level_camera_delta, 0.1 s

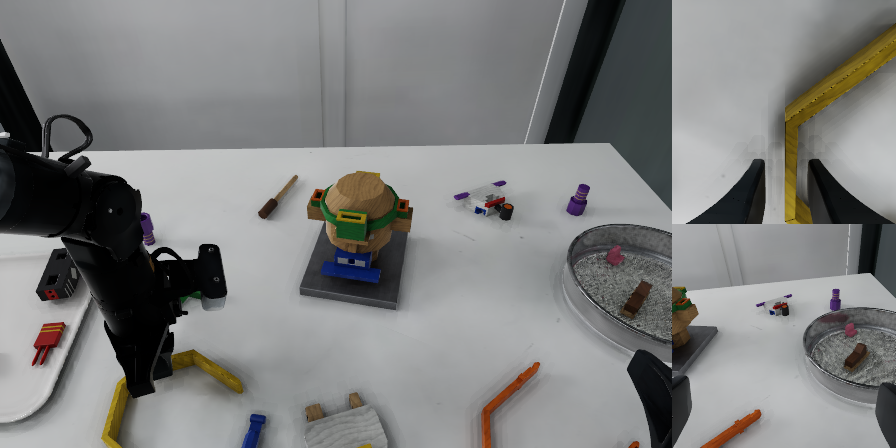R 270 298 179, -1 25 97, 99 13 -2, 100. L -204 447 298, 0 100 1, 31 1 -95, 23. Camera 470, -1 65 76, 100 1 0

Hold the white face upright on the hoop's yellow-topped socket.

R500500500 L500506498498500501499
